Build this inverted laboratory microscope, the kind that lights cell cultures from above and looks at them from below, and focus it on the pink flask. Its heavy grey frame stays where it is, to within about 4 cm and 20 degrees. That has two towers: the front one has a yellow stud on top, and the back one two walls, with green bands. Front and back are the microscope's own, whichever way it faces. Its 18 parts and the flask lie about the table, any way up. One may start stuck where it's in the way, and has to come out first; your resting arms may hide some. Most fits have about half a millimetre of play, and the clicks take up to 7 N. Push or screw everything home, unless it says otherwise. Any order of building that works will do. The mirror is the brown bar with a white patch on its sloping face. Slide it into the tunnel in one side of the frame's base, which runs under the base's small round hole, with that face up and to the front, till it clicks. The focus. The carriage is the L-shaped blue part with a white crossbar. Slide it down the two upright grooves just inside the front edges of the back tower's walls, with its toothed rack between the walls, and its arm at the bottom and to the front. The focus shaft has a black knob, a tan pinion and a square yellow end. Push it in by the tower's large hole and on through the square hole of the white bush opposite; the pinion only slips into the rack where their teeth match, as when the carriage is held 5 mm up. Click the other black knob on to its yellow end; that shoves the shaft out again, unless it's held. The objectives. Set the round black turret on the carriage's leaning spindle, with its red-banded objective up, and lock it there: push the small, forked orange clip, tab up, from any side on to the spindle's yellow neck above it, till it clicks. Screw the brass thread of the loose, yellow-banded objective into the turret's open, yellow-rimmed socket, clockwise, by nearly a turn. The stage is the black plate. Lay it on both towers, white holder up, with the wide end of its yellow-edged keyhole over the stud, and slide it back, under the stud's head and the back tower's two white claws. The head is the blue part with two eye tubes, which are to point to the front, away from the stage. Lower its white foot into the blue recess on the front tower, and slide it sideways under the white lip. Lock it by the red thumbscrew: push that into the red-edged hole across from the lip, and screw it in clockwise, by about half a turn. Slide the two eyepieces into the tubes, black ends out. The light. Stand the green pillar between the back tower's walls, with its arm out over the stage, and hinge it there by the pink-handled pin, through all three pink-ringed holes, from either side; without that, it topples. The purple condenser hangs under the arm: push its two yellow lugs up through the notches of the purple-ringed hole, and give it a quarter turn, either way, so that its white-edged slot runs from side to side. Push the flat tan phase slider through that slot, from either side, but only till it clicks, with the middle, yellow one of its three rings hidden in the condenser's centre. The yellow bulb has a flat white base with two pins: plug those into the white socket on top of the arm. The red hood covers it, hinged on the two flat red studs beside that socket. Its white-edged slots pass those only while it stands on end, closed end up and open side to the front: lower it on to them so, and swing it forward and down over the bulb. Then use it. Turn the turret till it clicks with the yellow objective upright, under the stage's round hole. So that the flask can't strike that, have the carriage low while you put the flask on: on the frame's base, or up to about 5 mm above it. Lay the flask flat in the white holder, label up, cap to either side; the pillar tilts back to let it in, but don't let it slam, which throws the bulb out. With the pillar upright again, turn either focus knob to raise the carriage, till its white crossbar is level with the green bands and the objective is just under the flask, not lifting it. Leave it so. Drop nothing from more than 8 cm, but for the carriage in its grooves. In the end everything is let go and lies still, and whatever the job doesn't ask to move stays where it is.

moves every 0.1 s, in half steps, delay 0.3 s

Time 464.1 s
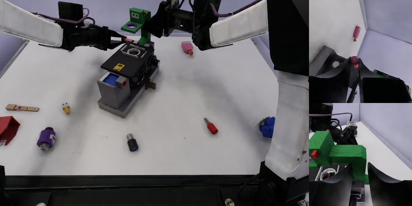C549 R495572396409500541541500591031 L477593407559539571516408537015

L537498481500510500490
L537496481500510500490
L542496479500510500490
L548498475500512500490
L551496472500512500490
L555496469500512500490
L560498467501514498490
L563496464501514498490
L500500500500500500490
L500500500
L482500505
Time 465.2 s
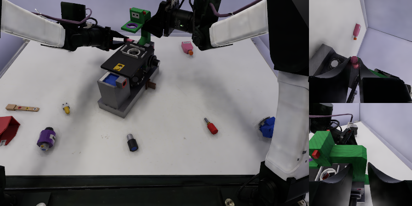C549 R495571396409500541541500591031 L478592406560538570516408537015

L482500507
L484500506
L484500506
L489500504
L496500500
L503500497502500501490
L512500492
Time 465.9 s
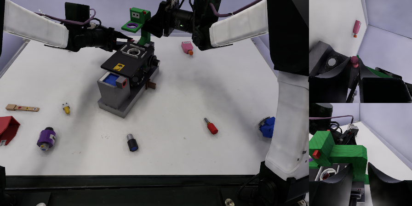C549 R495571396409500541541500591031 L481592405562538569517408536015

L511500494
L515500491
L516500489502502501490
L516500489
L519500486500504500490
L519500486
L519500486
L518500488
L518500488
L518500488
L513500490
L508500491
L508500492
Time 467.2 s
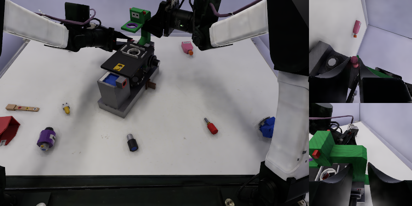C549 R495571396409500541541500591031 L482592404562538569517408536015

L508500492
L507500494
L507500494
L507500494
L507500494
